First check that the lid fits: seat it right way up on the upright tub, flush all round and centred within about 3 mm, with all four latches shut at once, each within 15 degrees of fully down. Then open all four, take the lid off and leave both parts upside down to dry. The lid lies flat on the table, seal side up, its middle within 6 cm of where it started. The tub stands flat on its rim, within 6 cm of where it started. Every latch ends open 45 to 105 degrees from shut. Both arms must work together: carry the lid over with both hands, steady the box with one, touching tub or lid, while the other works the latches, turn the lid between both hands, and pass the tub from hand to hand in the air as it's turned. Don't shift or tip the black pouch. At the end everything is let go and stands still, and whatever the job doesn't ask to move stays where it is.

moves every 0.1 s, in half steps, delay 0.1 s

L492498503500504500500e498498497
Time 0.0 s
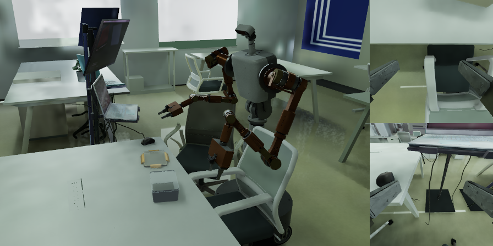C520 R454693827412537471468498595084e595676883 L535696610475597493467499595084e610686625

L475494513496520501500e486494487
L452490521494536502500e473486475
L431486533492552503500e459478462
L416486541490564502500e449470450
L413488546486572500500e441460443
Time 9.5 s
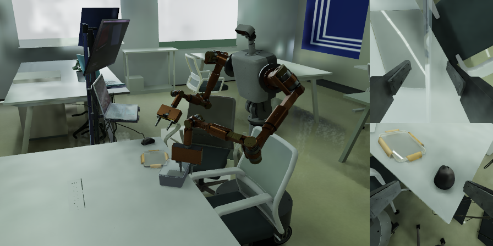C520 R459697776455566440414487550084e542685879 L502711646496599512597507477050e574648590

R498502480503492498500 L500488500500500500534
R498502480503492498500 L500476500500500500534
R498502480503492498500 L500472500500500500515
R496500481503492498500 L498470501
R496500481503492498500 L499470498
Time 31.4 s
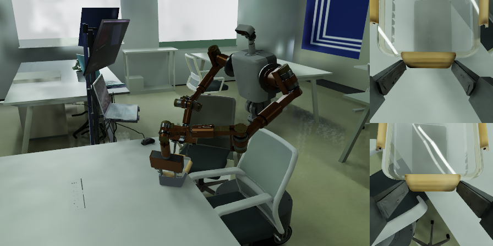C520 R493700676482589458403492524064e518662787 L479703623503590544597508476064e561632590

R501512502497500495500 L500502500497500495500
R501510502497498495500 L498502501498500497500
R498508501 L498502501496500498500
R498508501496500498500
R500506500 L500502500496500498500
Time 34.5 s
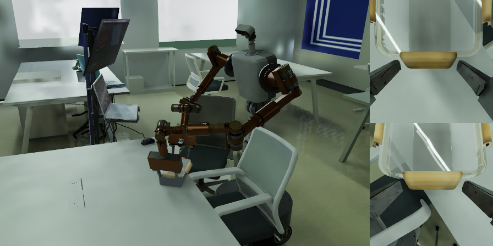C520 R493705677488586451403500524081e518666792 L479705622509592537597500475080e556630594

R501438504 L498436497
R498456490497500502487 L498454497506496501460
R494484477494498502487 L499486498508492502460
R493496473492498503495 L502498499510490500460
R493498473492498503500 L502498499511490502460
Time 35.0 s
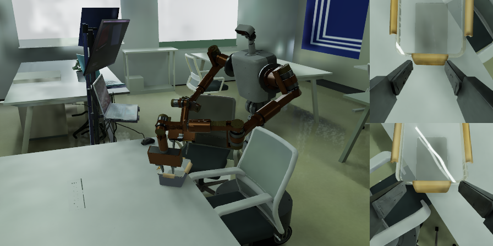C520 R492697675487585449403500524070e516664791 L479697622508591541598502478037e557628591

R492498471492498503500 L502498499511492502470
R494498477494500502500 L503500498508494502491
R494496477494500502500 L502500499508492502500
R495496475491498501500 L502500499510490500500
R493498473491498501500 L502498499510490500500
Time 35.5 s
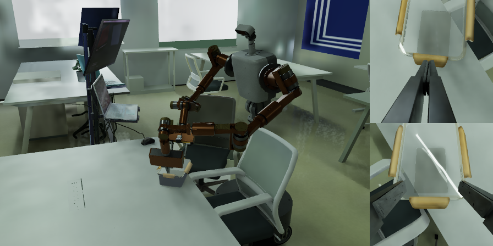C520 R490697668486581443403499523069e517663789 L479697621503587550599505486000e561630588

R493498473494498502500 L502498499511492502500
R493498473492498503500 L502498499511492502500
R494496477494500502500 L502500499508492502500
R497508485 L502500499508492502500
R498516487 L502498499510490500500
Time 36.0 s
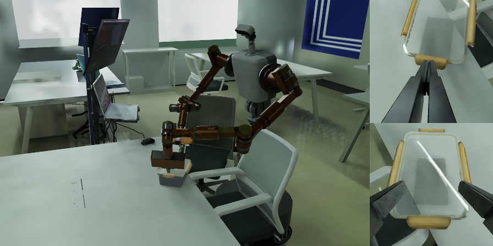C520 R488697662485577438402499522069e517661787 L480696621498582557600507494000e565633586

R498518490 L502498499510490500500
R497516492 L502498499510492500500
R498514494 L502500499508494502500
R498512494 L500498500508494502500
R498508494 L502500499506494501500
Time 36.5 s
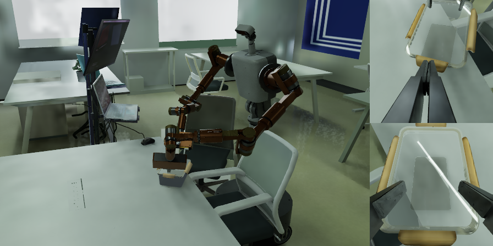C520 R487701659485577438403500523069e517660786 L480696622492577564600508502000e569635584

R502508499 L502498499507494503500
R503510505 L503500498508492502500
R502510506 L502500499510492500500
R501508504 L502498499508494502500
R501508504 L500498500508494502500
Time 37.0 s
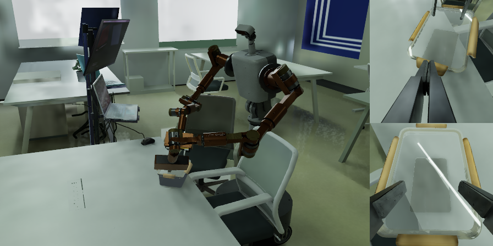C520 R488701658485576437403499522069e518660786 L480695621487571569599509509000e572637582

R502510506 L502500499507494500500
R502510506 L500498500506494501500
R502510506 L500500500504496502500
R502506506 L503498498513490501500
R502506503 L502496499520484501500
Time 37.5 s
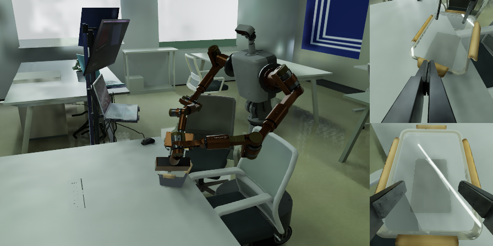C520 R488701658485575436403499522069e518661786 L480695621482567573598509515000e576639581

R502506503 L503498498518484502500
R501506504 L503498498517484503500
R501506504 L505498497519482504500
R502504503 L504498499519484504500
R502506503 L505500497520484501500
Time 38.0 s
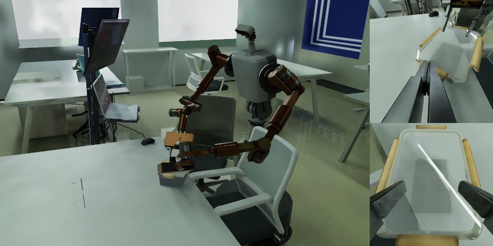C520 R488701658485575435403499522069e518661786 L481694620468551580594507533000e585646580

R501506504 L503498498521482502500
R501506504 L503498498518482502500
R502506503 L504498499518484502500
R502504503 L503498498521484502500
R502506503 L503500498519484504500
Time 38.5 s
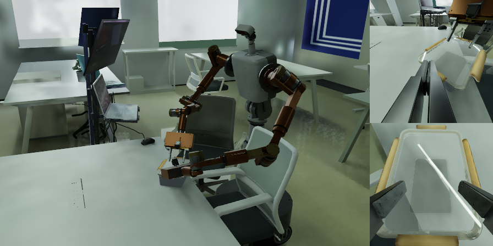C520 R488701658485575435403499522069e518661786 L481692619455537581588502547000e593651580

R501506504 L504500499510490500500
R501506504 L503500501
R501506504
R502506503
R502506503
